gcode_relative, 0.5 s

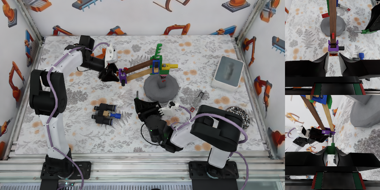R 267 6 114, 97 23 -12, -4 -32 -95, 27. L 407 106 116, 1 -88 -47, -100 -1 0, 36. Camera -177 -3 948, 50 -1 -87, 0 -100 1

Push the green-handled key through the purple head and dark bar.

T1 G91 G1 X13.8 Y24.9 Z-18.2 A1.5 B-0.2 C-0.1 S0.0
T2 G91 G1 X-0.1 Y0.0 Z0.3 A0.0 B0.0 C0.0 S0.0
